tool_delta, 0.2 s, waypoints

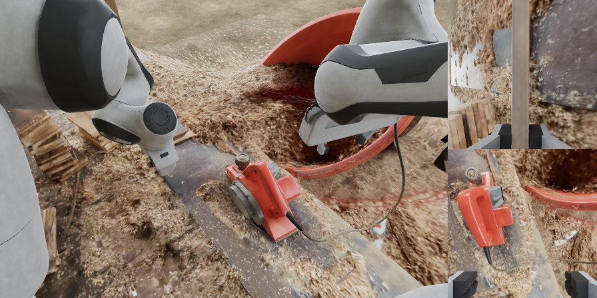R 231 419 413, 0 100 0, 95 0 30, 76. L -239 599 598, -34 79 51, 44 61 -66, 12. Camera 725, -2 72 69, 100 3 0

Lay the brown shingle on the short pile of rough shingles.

R500500500500500500502 L468461475485494485488
